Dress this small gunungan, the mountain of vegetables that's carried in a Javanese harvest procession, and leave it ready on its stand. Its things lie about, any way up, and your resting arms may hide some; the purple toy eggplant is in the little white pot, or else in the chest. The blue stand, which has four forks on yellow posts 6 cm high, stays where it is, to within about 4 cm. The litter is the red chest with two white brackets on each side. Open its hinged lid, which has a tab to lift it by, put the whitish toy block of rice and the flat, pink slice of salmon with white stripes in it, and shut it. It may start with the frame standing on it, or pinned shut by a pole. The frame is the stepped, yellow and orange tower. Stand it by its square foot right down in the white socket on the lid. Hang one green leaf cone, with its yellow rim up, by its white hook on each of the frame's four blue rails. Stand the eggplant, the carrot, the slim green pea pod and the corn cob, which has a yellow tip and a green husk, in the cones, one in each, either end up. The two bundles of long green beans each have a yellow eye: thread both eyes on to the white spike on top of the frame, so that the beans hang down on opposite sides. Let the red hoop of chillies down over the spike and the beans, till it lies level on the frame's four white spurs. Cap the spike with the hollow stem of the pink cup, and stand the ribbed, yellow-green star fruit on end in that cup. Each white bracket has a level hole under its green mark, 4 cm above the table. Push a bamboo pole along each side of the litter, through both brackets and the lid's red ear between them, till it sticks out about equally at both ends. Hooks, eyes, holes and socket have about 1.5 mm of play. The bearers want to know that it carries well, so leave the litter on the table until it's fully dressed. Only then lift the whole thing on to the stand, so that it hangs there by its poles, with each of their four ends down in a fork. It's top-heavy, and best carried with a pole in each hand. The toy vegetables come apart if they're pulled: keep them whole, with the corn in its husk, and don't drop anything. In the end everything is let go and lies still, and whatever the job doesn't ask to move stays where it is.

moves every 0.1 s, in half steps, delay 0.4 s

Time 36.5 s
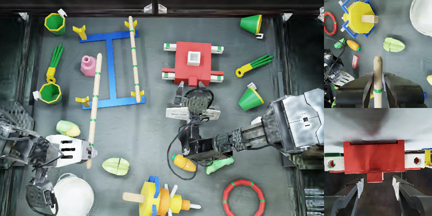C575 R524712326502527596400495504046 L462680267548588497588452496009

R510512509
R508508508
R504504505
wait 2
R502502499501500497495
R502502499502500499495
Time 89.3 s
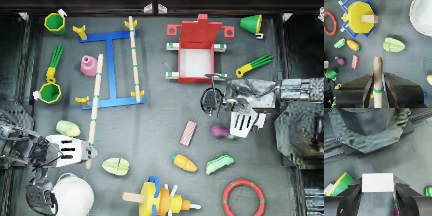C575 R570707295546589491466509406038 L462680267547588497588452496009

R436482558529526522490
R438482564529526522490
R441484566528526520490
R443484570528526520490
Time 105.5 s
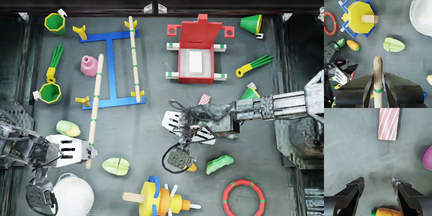C575 R522725290498600500593502463043 L462680267547588497588452496009

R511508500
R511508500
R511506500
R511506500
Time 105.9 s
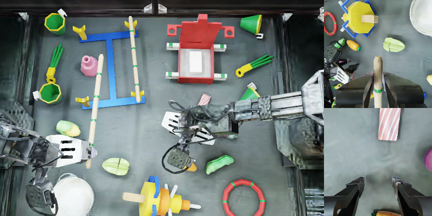C575 R522726290498600500593502463043 L462680267547588497588452496009

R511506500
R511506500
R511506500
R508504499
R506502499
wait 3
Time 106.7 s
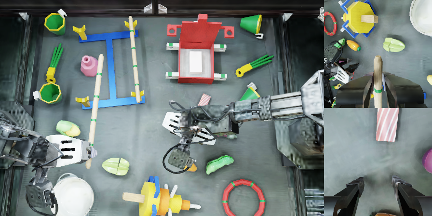C575 R523727290499600500593501463043 L462680267547588497588452496009

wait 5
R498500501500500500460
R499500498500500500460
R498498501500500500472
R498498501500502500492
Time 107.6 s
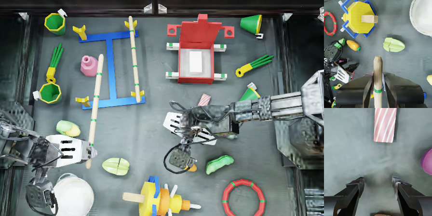C575 R523727290499600500593501463043 L462680267547588497588452496009

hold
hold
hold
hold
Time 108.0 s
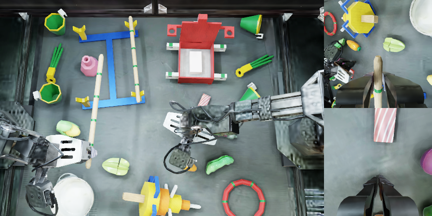C575 R523727290499600500593501463000 L462680267547588497588452496009

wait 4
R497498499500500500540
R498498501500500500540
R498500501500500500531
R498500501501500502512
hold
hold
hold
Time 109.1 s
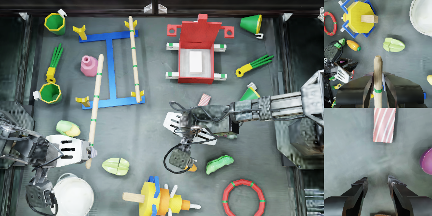C575 R523727290500600500593500463035 L462680267547588497588452496009

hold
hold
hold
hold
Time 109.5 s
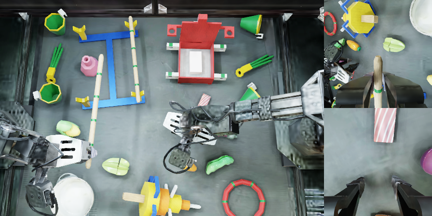C575 R523727290499600500593501462042 L462680267547588497588452496009

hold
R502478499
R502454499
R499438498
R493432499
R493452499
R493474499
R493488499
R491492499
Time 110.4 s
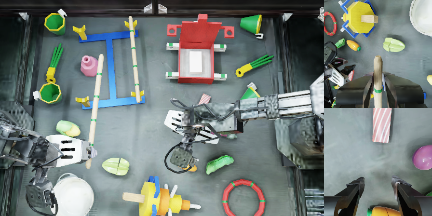C575 R524719290500600500593500463042 L462680267547588497588452496009

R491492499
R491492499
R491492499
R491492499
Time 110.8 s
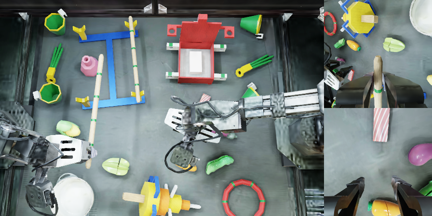C575 R524717290500600500593500463042 L462680267547588497588452496009

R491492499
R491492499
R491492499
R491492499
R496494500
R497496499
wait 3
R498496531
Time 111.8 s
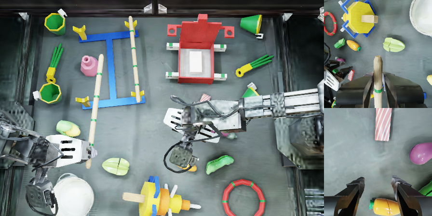C575 R523716290499600500593501463042 L462680267547588497588452496009

R498494555
R499492568
R501494548
R501496537
R501496532
R499494538
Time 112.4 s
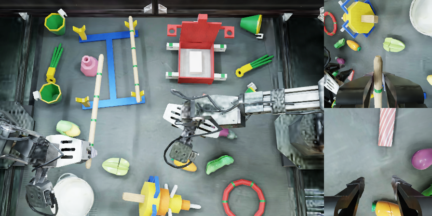C575 R523715296499600500593501463042 L462680267547588497588452496009

R500496535
R501498528
R501500522
R502502519
